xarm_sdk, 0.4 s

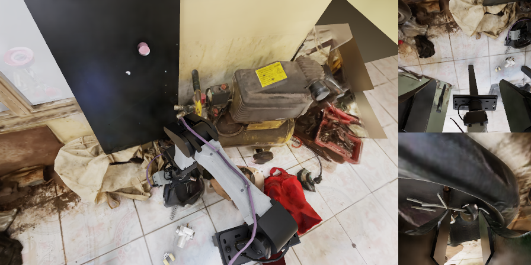R 307 -131 58, 9 11 -99, 99 13 11, 38. L 281 277 768, 47 1 -88, 2 -100 0, 87. Camera 54 -5 1014, 42 -25 -87, -26 -95 14
right.set_servo_cartesian([306.6, -131.2, 58.1, 173.8, -5.6, 97.9])
right.set_gripper_position(372)
left.set_servo_cartesian([281.0, 276.8, 768.4, -179.9, -28.1, 1.3])
left.set_gripper_position(850)

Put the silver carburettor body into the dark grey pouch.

right.set_servo_cartesian([265.6, -117.0, 105.3, 179.1, -6.6, 101.6])
right.set_gripper_position(374)
left.set_servo_cartesian([280.9, 276.8, 768.5, -179.9, -28.1, 1.3])
